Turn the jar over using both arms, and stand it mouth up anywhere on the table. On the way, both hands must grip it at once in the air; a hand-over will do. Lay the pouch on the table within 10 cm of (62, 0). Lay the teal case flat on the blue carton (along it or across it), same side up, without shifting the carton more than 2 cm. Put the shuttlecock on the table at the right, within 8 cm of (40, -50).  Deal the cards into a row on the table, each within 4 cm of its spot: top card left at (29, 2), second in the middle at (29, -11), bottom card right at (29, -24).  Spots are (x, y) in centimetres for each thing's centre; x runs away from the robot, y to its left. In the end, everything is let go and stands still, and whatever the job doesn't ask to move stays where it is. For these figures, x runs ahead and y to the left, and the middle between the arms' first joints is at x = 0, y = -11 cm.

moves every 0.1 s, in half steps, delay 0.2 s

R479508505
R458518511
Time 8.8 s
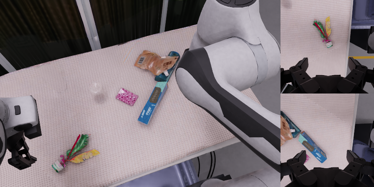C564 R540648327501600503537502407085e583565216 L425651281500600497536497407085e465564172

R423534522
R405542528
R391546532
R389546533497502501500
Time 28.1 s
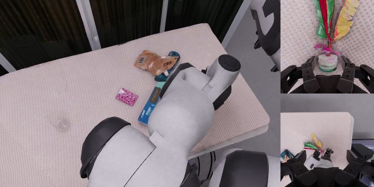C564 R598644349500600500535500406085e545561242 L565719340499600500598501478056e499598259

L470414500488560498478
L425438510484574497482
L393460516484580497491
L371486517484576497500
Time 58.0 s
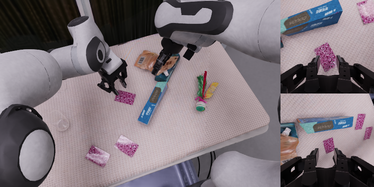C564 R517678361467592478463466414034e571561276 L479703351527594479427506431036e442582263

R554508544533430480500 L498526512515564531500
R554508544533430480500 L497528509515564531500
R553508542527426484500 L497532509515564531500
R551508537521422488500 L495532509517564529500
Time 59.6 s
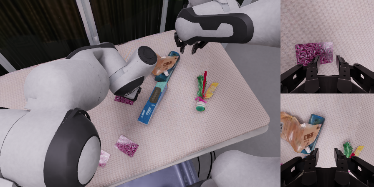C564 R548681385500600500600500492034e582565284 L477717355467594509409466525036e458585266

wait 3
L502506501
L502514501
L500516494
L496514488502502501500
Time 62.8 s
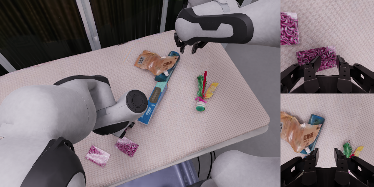C564 R547682385500600500600500495034e582566284 L475720323471594516418467547036e457571251

R474518484500484500500 L554498468
R470520483499482502500 L551498469
R464526481499480502500 L554498468
R464526481500478500500 L554498468
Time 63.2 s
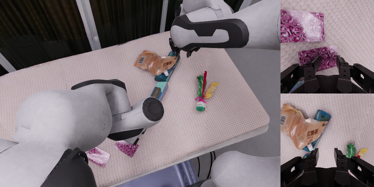C564 R542686382500600499600500506034e581566285 L487720317471594516418467547036e461571250

R461528478500476500500 L554498468
R461528478502476501500 L554498468
R470530483502478501500 L553498470
R477532488500480500500 L554498472
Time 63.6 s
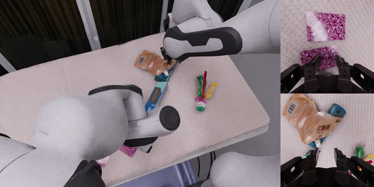C564 R533692377500600500597500523034e582568288 L498720310471594516418467547036e465571249

R486532493500482500500 L557500477
R491530497500484500500 L559500482
R498524499500488500500 L558502486
R500520500500490500500 L554502491
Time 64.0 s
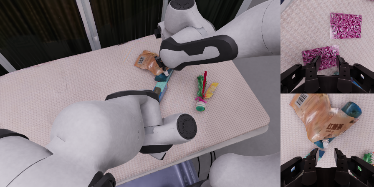C564 R530698375500600500593500536034e582570292 L509720305471594517418466546036e469571248

R501510503 L530500498
L510500501
hold
hold
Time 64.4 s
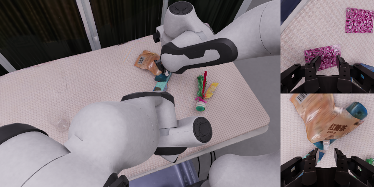C564 R529701375500600500592500540034e583572294 L516720304471594516418466546036e472573250

hold
hold
R501520498 L493478495501494498540
R501542498 L487456494499486496540
R498552499 L453434484501480492540
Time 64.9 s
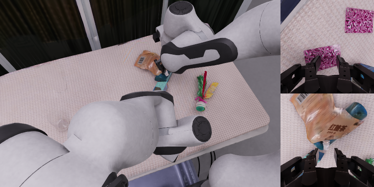C564 R530701375500600500592500540034e583572295 L516720304471594516417467546038e471572248

R499544504 L424430476500476489537
R502518507500502500466 L395440461500478489528
R499506504500502500466 L393446461500480489518
R497500501500500500470 L396448459500478489509
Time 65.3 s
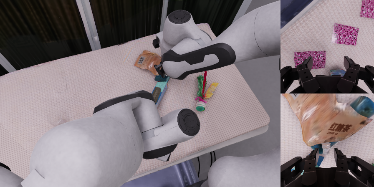C564 R530710375500600500592500540032e584576299 L504708301474596511410472532071e466564235

R500502500500500500479 L395448461500476489500
R500502500500500500485 L390450462500474487500
R500502500500500500485 L393450461500474487500
R500502500500500500485 L393450461498476487500
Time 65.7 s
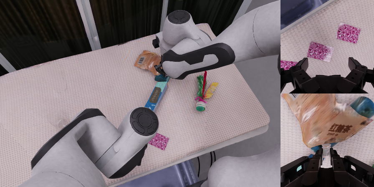C564 R530710375500600500592500539015e584576300 L481698293479598507404478515085e461558210

L396448464498476489500
L396450464500474489500
L392450462500474489500
L390450462500476487500
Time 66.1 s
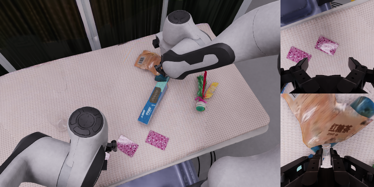C564 R530710375500600500592500539015e584576300 L458688285487599503401487495085e457559188

L390450464500476487500e520528431
L397452466500476489500e527522452
L405456469499478491500
L429464478499484491500
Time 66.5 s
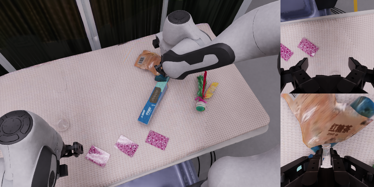C564 R530710375500600500592500539015e584576300 L435678277495600501403495476085e457564172

L445472483499488496500
L475486491
L494494498
L504498501
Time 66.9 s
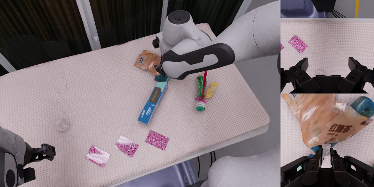C564 R530710375500600500592500539015e584576300 L421672272500600500406500465085e461566169

L503498503
L501496503
hold
hold
hold
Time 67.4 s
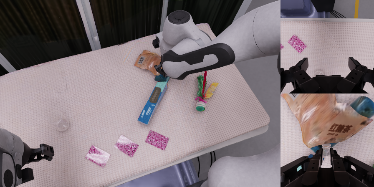C564 R530710375500600500592500539015e584576300 L421672272500600500406500465085e461566168

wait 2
R494474498501500503490
R489448496
R447444475502498507490
R405462456504498508490
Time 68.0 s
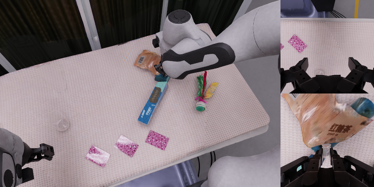C564 R528706376498600501592501539015e583575299 L421671272500600500406500465085e461566168

R372496443503500510490
R376508448504502508490
R380512454504500508490
R380516456503500510490
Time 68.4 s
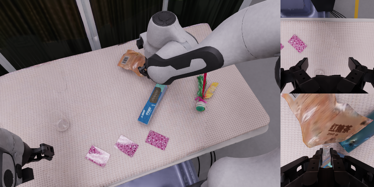C564 R505703366492600503592506540015e576572296 L421671272500600500406500465085e461566168

R378516455504500508490
R377514459504500508490
R375514457504502508490
R377514457504502508490
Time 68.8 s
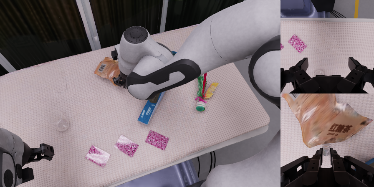C564 R482706357486599504591511540015e567575300 L421671272500600500406500465085e461566168

R384524462506500508490
R388530463506500508490
R421542477504500508490
R453546490504500508490
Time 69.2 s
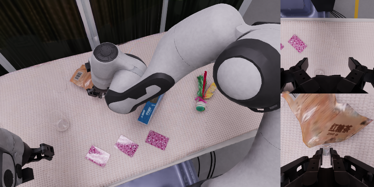C564 R454711346480598507590516540015e553582305 L421671272500600500406500465085e461566168

R485536505502502505490
R497528503
R499508504
R497500503
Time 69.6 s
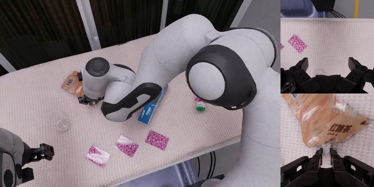C564 R448720344477597508590518540015e545588308 L421671272500600500406500465085e461566168

hold
hold
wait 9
R499500502502500501521
R499498502502500501521
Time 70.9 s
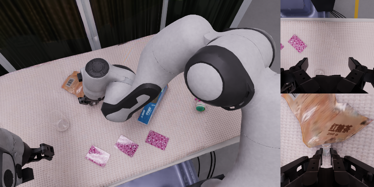C564 R448720344477597508590518540015e545588308 L421671272500600500406500465085e461566168

R499498502500500500521
R503498503500500500513
R503472503498504499500
R502448501498508499500
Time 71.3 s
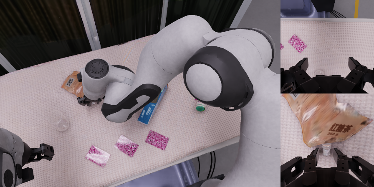C564 R448720344477597509590518540034e545587307 L421671272500600500406500465085e461566168

R544438520496520494540
R584448540494530492540
R612472554494528494540
R612480556493522495537
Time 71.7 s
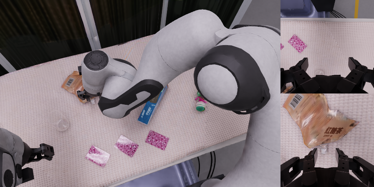C564 R453711348480598509594516529044e549582304 L421671272500600500406500465085e461566168

R609484551493524495528
R610482555493528495518
R611482553494528494509
R611486553492528493500
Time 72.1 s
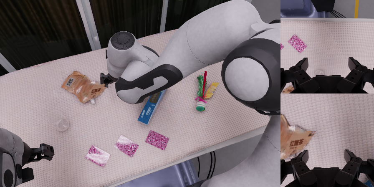C564 R480707362486599509599513506085e561576300 L421671272500600500406500465085e461566168

R610484555494528494500
R609484557494528494500
R609486557494526494500
R609486557493524495500
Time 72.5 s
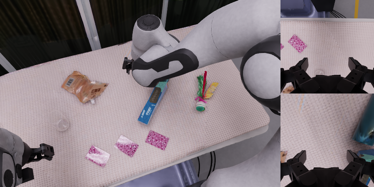C564 R504705375492600506598508484085e568574298 L421671272500600500406500465085e461566168

R604492555493524495500
R599500551494524494500
R565518538494526494500
R538532524493528495500
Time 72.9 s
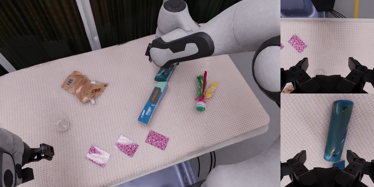C564 R528704386498600502594503465085e573574299 L421671272500600500406500465085e461566168

R512524508497514497500
R501504504
R497490501
R498494499
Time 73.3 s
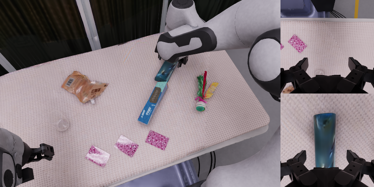C564 R533708390500600500589500455085e574577303 L421671272500600500406500465085e461566168

R499498497
hold
hold
hold
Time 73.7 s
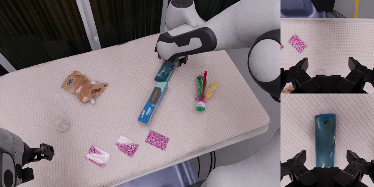C564 R533708390500600500589500455085e574577303 L421671272500600500406500465085e461566168

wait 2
R498518499
R497536501
R497552503
R500552506
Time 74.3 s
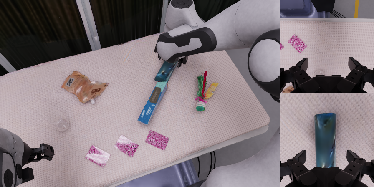C564 R532710389500600499589500455085e574578304 L421671272500600500406500465085e461566168

R500540506
R500532506
R499520504501502498460
R501508504501502498460
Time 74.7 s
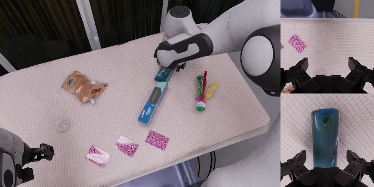C564 R532719389500600499589500455085e573582308 L421671272500600500406500465085e461566168

R501500504500500500460
R501500503500500500460
R502502501500500500460
R499502502500500500460
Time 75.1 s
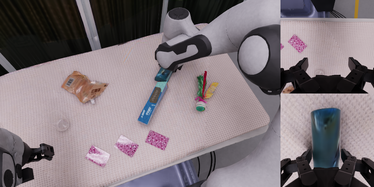C564 R532720389500600499589500454054e573583309 L421671272500600500406500465085e461566168

R499502502500500500460
R499502502500500500460
R499478502
R500452500
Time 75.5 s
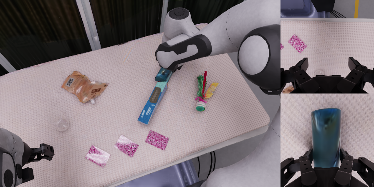C564 R532720389500600499589500454054e573583308 L421671272500600500406500465085e461566168

R501420498500496500490
R501408496500492500490
R494430475500456500490
R485450457498422499490
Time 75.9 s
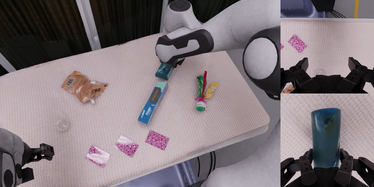C564 R532709390500600500590500455054e573578304 L421671272500600500406500465085e461566168

R470472415497416501490
R464478396499420502490
R457490375501424503490
R457496375502428501490
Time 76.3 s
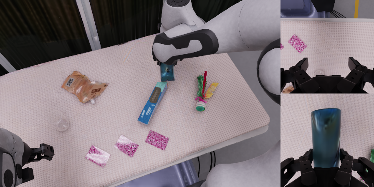C564 R526700376500600499599500515054e572570292 L421671272500600500406500465085e461566168

R459502380500430500490
R459504386500432500490
R468514408499428502490
R478520429501424503490
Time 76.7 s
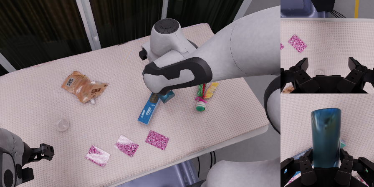C564 R516700351501600499577500564054e567563279 L421671272500600500406500465085e461566168

R492526470499448502490
R501526492500474500490
R502516505500490500490
R501506503
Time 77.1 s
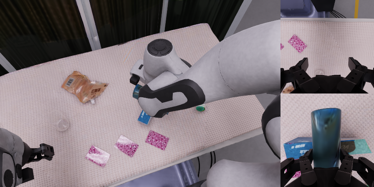C564 R513705341500600499545500589054e564561275 L421671272500600500406500465085e461566168

hold
hold
hold
hold
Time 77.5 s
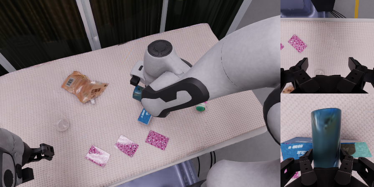C564 R513706342500600500545500589054e566562278 L421671272500600500406500465085e461566168

hold
hold
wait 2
R502500501500500500526
R500498500500500500526
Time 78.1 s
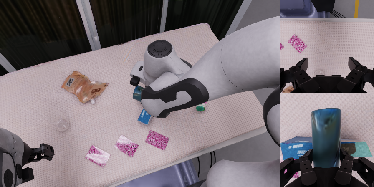C564 R513706342500600500545500589054e566562278 L421671272500600500406500465085e461566168

R500498500500500500526
R500498500500500500520
R500478500500500500510
R500456500
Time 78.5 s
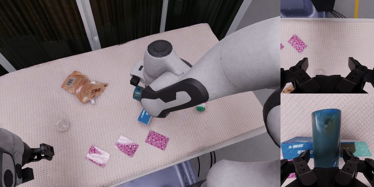C564 R513705342500600500545500589074e565562276 L421671272500600500406500465085e461566168

R516426497501512498505
R529416489501524498505
R557414482500524500505
R574420477499522502500
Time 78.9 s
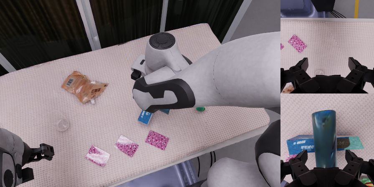C564 R517693342501600500553499585085e557560258 L421671272500600500406500465085e461566168

R590428478499522504500
R592430479499522502500
R582434478500522500500
R576438478500520500500
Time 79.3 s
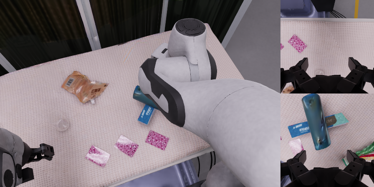C564 R532679338500600500565500576085e548561234 L421671272500600500406500465085e461566168

R557456484499516502500
R544466488499512502500
R521484495
R508494496
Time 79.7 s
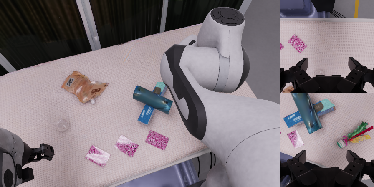C564 R546668334500600500575500566085e547565221 L421671272500600500406500465085e461566168

hold
hold
hold
hold
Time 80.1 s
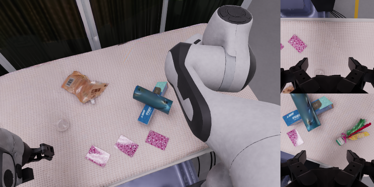C564 R548667334500600500576500565085e547566219 L421671272500600500406500465085e461566168

hold
hold
hold
hold
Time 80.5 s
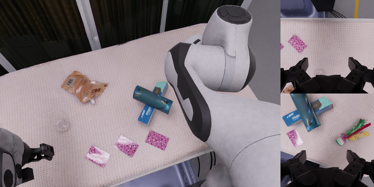C564 R548667334500600500576500565085e547566219 L421671272500600500406500465085e461566168

hold
hold
hold
hold
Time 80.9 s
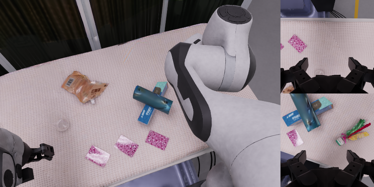C564 R548667334500600500576500565085e547566219 L421671272500600500406500465085e461566168

hold
hold
hold
hold
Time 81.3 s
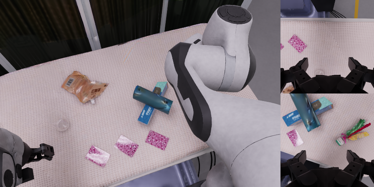C564 R548667334500600500576500565085e547566219 L421671272500600500406500465085e461566168

done
